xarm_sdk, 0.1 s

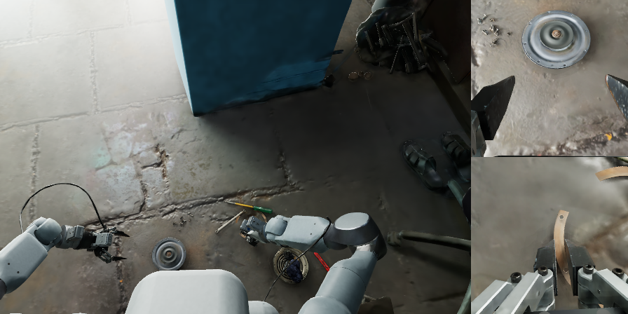R 400 -128 9, 16 34 -93, 90 -44 0, 10. L 328 333 171, 0 -69 -72, -100 0 0, 81. Camera 38 -50 1453, 46 -2 -89, -2 -100 2
right.set_servo_cartesian([399.7, -128.3, 8.9, -179.7, -21.9, 63.8])
right.set_gripper_position(88)
left.set_servo_cartesian([328.0, 332.6, 170.7, -180.0, -43.6, -89.9])
left.set_gripper_position(679)

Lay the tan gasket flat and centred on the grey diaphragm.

right.set_servo_cartesian([399.6, -128.0, 8.9, -179.7, -21.9, 63.9])
right.set_gripper_position(0)
left.set_servo_cartesian([328.2, 332.7, 170.7, -180.0, -43.6, -89.9])
left.set_gripper_position(673)
